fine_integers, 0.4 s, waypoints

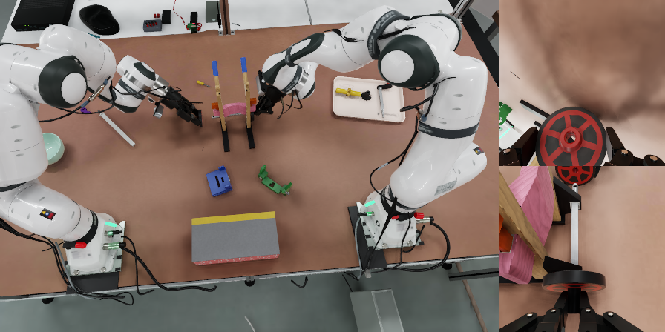R 455 -97 44, -1 53 -85, 100 6 2, 17. L 440 149 38, -31 -68 -66, 88 6 -48, 76. Camera -264 -18 1050, 42 -2 -91, -8 -100 -1
45536,-9750,4394,-18484,-19674,-5500,1652,44023,14860,3795,16512,21422,-11926,7585

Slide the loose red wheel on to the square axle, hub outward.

45446,-9784,4468,-18488,-19687,-5492,2,43995,12053,4195,15701,21009,-12715,3569
